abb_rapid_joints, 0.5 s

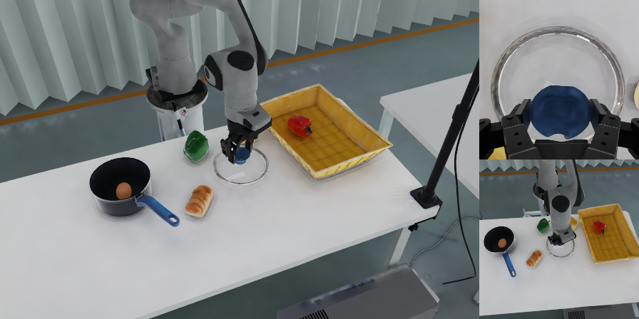R joints -10 18 11 -130 -6 146 -58, 537 14 97, -1 0 -100, 33 -94 0, 58. Camera 1455 -422 1050, -65 31 -69, 43 90 0
MoveAbsJ [-10.2,17.5,11.4,-129.6,-6.2,146.3,-58.3], vmax, fine, tool0;
g_MoveTo 57.8;

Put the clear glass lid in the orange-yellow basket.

MoveAbsJ [-9.3,23.1,10.2,-129.1,-8.6,151.4,-56.6], vmax, fine, tool0;
g_MoveTo 24.4;
